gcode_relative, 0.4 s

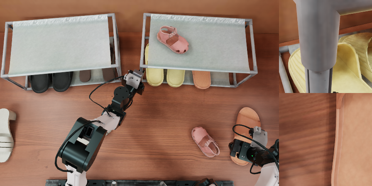R 168 -411 106, 25 2 -97, -27 -96 -9, 92. L 495 0 125, 87 -47 -14, -47 -88 0, 12. Camera 152 6 969, 28 0 -96, 1 -100 0

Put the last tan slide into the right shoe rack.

T1 G91 G1 X-20.8 Y-14.0 Z6.6 A0.3 B3.6 C-0.9 S93.1
T2 G91 G1 X0.0 Y0.0 Z0.0 A0.0 B0.0 C0.0 S0.0
